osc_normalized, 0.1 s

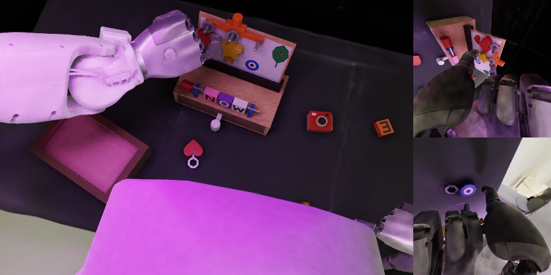R 233 -286 36, -21 27 -94, -78 -62 -1, 53, tips -54 -64 201, -51 -128 200, -26 -77 97, -6 -78 92, 12 -86 82. L 521 113 197, 72 -13 -68, 38 -75 54, 47, tips -51 69 197, -49 127 197, -27 81 94, -5 83 90, 13 89 80. Camera 174 24 794, 27 6 -96, 21 -98 0

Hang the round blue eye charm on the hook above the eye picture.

[0.002, -0.006, -0.011, 0.000, 0.000, 0.000, -0.19, 0.000, 0.000, 0.000, 0.000, 0.000, 0.000, 0.000, 0.000, 0.000, 0.000, 0.000, 0.000, 0.000, 0.000, 0.000, 0.000, 0.000, 0.000, 0.000, 0.000, 0.000, -0.01, 0.000, 0.000, 0.000, 0.000, 0.000, 0.000, 0.000, 0.000, 0.000, 0.000, 0.000, 0.000, 0.000, 0.000, 0.000]
